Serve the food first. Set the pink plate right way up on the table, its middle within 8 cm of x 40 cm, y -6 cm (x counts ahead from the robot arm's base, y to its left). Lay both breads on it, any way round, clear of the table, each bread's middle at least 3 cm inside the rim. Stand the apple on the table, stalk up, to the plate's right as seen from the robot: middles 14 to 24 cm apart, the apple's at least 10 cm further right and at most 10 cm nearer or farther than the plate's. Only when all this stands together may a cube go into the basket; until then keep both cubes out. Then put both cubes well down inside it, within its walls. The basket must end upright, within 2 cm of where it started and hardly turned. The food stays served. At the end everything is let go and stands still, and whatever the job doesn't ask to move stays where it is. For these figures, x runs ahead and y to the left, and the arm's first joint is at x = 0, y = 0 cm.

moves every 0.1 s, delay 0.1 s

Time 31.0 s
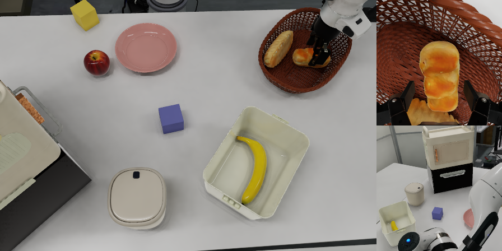C566 R601706408498600503491502400078e511599473

R505513496497500498500
R505509496497500498460
R505507496497501498460
R505506496497501498460
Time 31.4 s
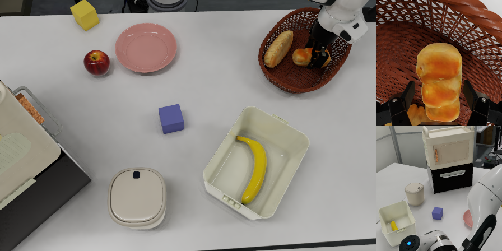C566 R601709408498600503491503400069e511600471

R504506496497501498460
R504506496498501499460
R503506497498501499460
R502496498499501499460
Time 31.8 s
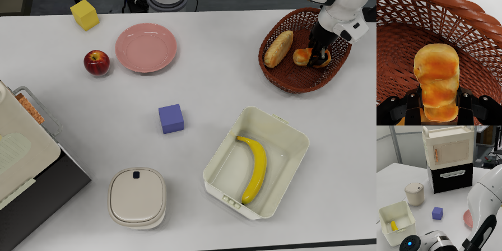C566 R601710407499600501492501400046e511600471

R502486499
R501465500
R501444500
R499435502
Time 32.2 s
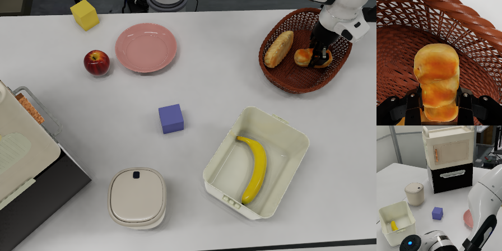C566 R602707406500600500491500400046e511599472

R498434506
R496452508
R496471508503499501490
R496485508504499501490
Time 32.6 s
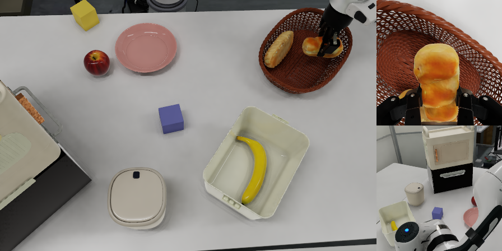C566 R603692405500600497490497401046e509595476

R496492508505499501490
R497493508505499501490
R497492507504499501490
R499492505503498500490
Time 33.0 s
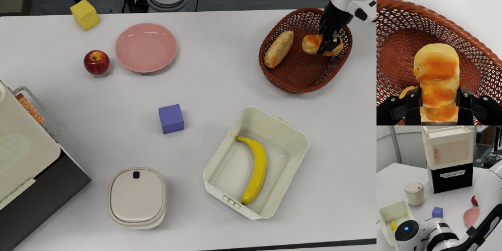C566 R602691406499600498489498401046e509595477

R499493503
R499495501
R499498500
hold
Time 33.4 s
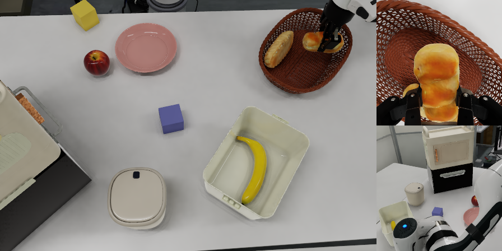C566 R602690407500600500491500400046e509595477

hold
hold
R489498501500505500490
R479496501500509500490
R465494502500515500490
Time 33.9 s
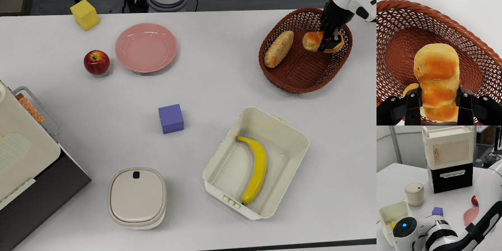C566 R602689407500600501490501400046e508594477

R454493503499519501490
R448494505498522501490
R446495505497523501490
R446496505497524501490
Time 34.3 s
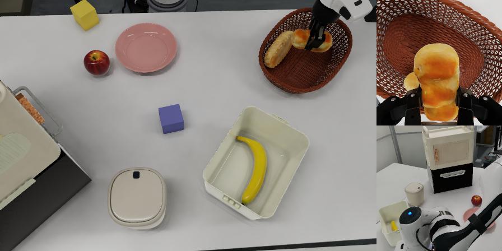C566 R591687407500600504475503403046e503590481

R447498504496524500490
R447499504496524500490
R448500504496524499490
R448500503496525499490
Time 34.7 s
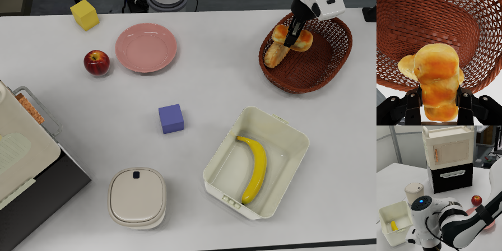C566 R576686408499600504456503410046e498585489

R448500503496525499490
R448500503496524500490
R449500503496524500490
R449500502495524500490
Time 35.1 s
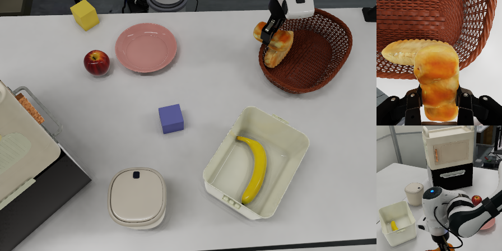C566 R561685409499600505438503421046e494582498

R450501502495524500490
R450501502495524499490
R450501502496524499490
R450500502496524499490
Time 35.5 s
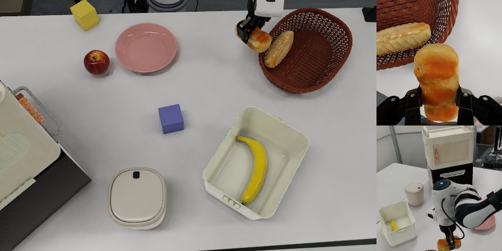C566 R547686410499600504423502436046e491580505

R450500501496525500490
R451500501496525500490
R451500501495524500490
R452501501495524500490
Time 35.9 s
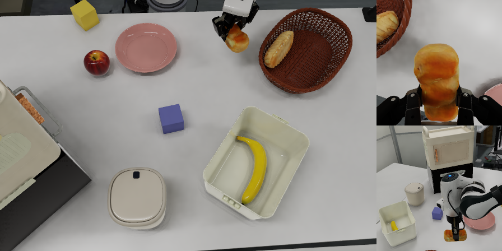C566 R532685410499600505411501454046e489579511

R451501501496524500490
R451500501496524500490
R451500501496524500490
R452500501496524500490
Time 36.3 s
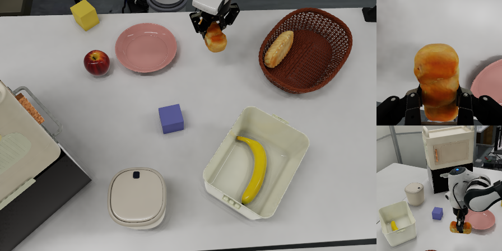C566 R518685411499600504404501473046e487578517

R452501501496524500490
R453503501496524500490
R452504500496524500490
R452507500496524500490
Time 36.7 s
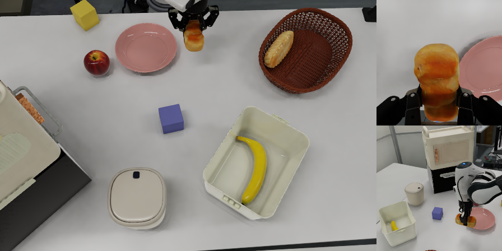C566 R504686412500600504400500494046e486578520

R452509500496524500490
R453513500496524501490
R454516499496524501490
R457522499497524501490
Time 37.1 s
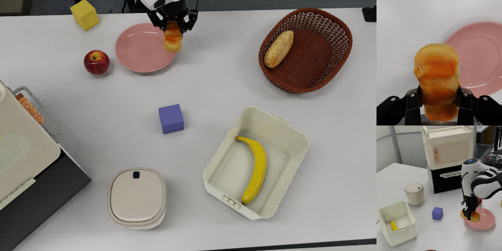C566 R490688413501600504401501515046e485578522

R459527499497523502490
R467533498497522502490
R474537496498521502490
R481534495498517502490
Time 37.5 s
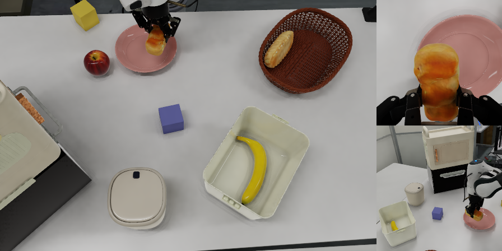C566 R479694414502600502406501535046e485578520

R487532494498514502490
R490527494498511503490
R492524494498509503490
R493520494498507503490
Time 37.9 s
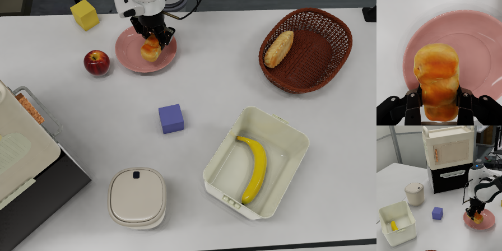C566 R477702414503600502411501546046e484578516

R494517494498506502490
R494516494498504502490
R494515494498504502490
R494515495498503503490
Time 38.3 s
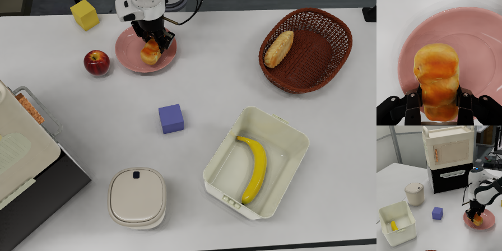C566 R476706414503600502413501549046e483578513

R495513495498503503490
R495511495498503503490
R495508495498502502490
R495507495498502502522
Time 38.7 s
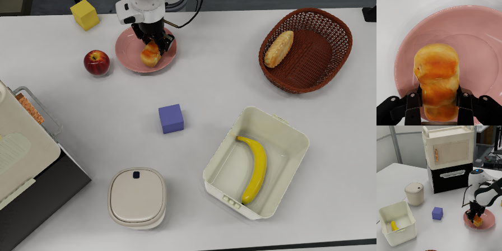C566 R476709414502600502413501550046e483578512

R495506495498502502522
R495506495498502502522
R496505496499502502515
R497504498
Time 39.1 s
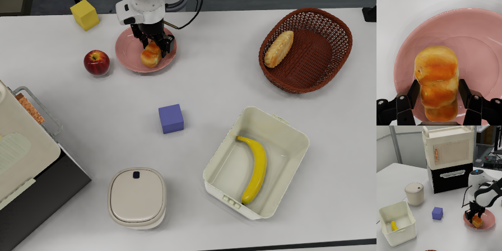C566 R476709413501600501414501550067e483578511

R498502499
hold
hold
hold
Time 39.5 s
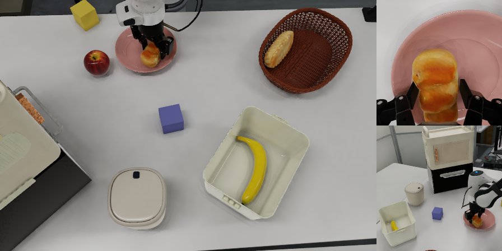C566 R475710413501600501414500551067e483578510

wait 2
R500489499
R500479499
R501465500
R503453503
R510446505501500501494
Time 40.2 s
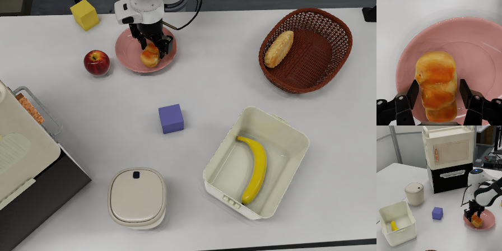C566 R474707411500600500414500552067e483578512

R518445506502500501494
R530451507502501501494
R539458508503501501500
R546467508503501501500
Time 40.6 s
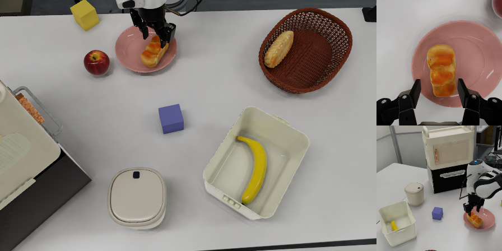C566 R478693411499600499415499552061e485578520

R550474507504501501500
R552480507504501501500
R554484507504501501500
R555488507504502501500
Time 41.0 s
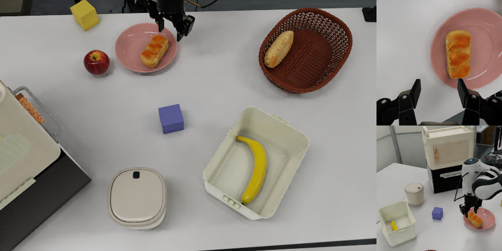C566 R491686411496600501415496553061e487578523

R555490506504502500500
R555493506504502500500
R556495505505502500500
R557498505505502500500
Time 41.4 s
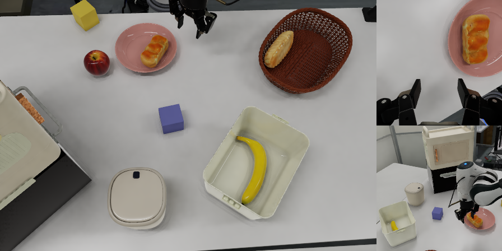C566 R505683412493600501416494555061e488578523

R557499504505501500500
R557499504506501500500
R556499504506501500500
R556499503506502500500
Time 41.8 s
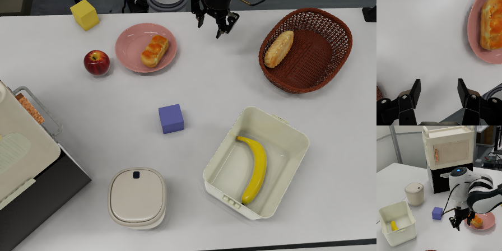C566 R520683413492600502417493556061e489578519

R556499503506502501500
R555499503506501502500
R555500503505501502500
R555501503505501502500
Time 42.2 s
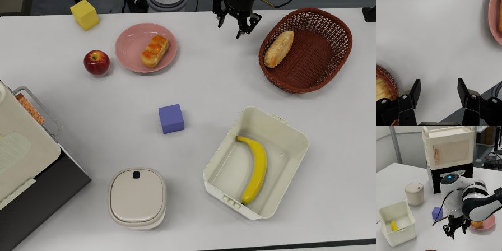C566 R535683413492600504418491557061e491579513

R554502503505501502500
R554503504506501502500
R554504504506501502500
R554505503506501502500
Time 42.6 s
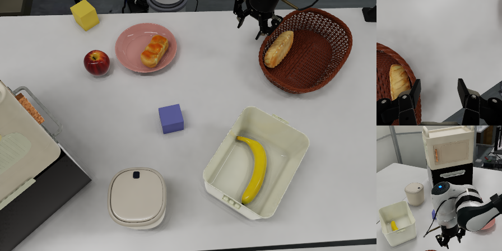C566 R549684413490599505419489558061e493580504

R553506503506501503500
R540505503505501502500
R536505503505501502500
R532505504505501502500
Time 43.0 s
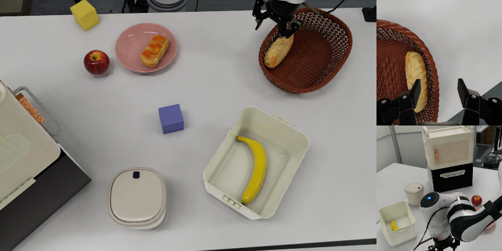C566 R562687413488599506420487559061e495583495

R530504504505500502500
R528503505505500502500
R524503506504500501500
R520503506504500501500
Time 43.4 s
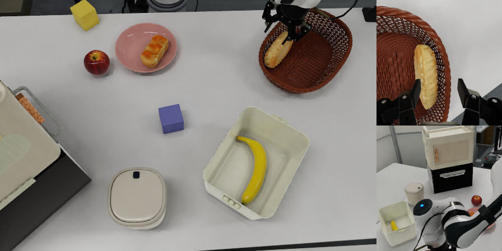C566 R569689413488599508421485560061e497585489

R517502506504499501500
R515501506503499501500
R515501507503499501500
R514501507503499501500
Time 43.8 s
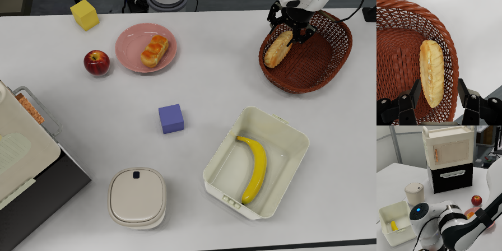C566 R573690412488599508421485560061e499587486

R513500507503499501500
R511499507503500501500
R508498507503500501500
R506498507503499501500
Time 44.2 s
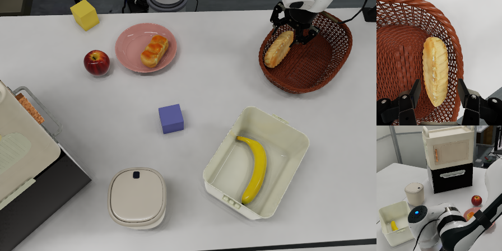C566 R575691412488599508421485560061e500588484

R505497507503499502500
R505497508503499502500
R505497508503499501500
R505497506
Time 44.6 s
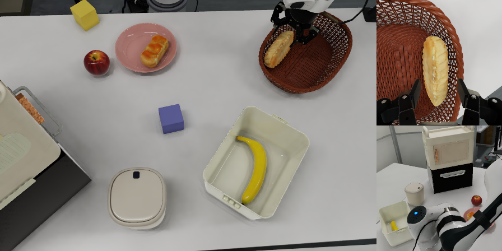C566 R575691413487599509421484560061e500588484

R503498504
R502499502
hold
hold
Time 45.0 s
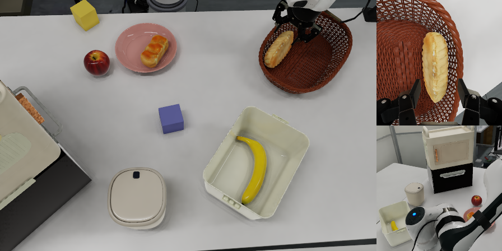C566 R576690414486599510421483559061e500588483

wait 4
R500509502
R500518502
R500530502
R500541501
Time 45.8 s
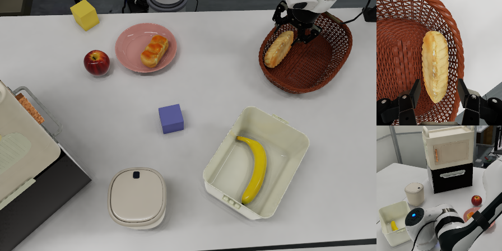C566 R577692414486598512421482559061e501589482

R501541499
R500537496
R499530494497499500500
R499524493496499500500
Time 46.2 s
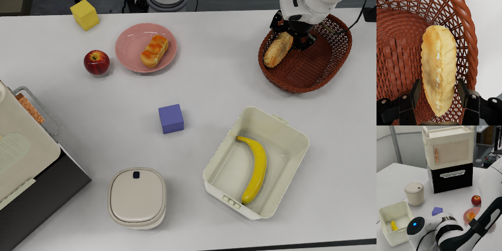C566 R577702416487598514421481559061e501591478

R498517493496499501500
R498512494496500500500
R494506497496500500460
R490502500496499500460
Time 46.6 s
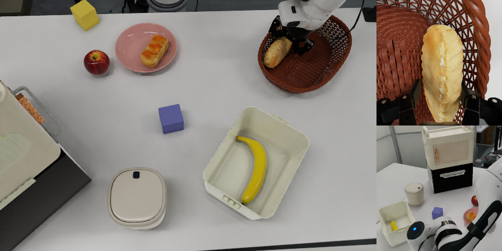C566 R578706416487598515421480559061e502593476

R488501501496499500460
R487500503496499500460
R487502503497499500467
R489503501497500499472
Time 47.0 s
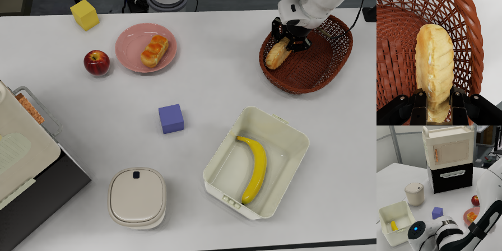C566 R577706416486598514421480559027e502592477

R490492500497500499475
R491482499497500499475
R491461499497500499475
R490443500497499499490
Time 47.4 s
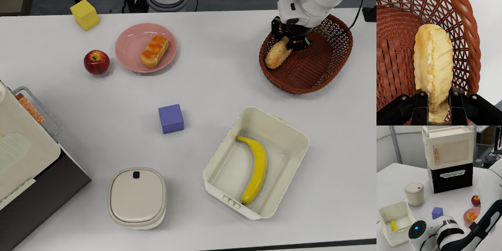C566 R577704416486598513422481559025e502591479

R490438500
R490440500498498500490
R491460501
R492479501
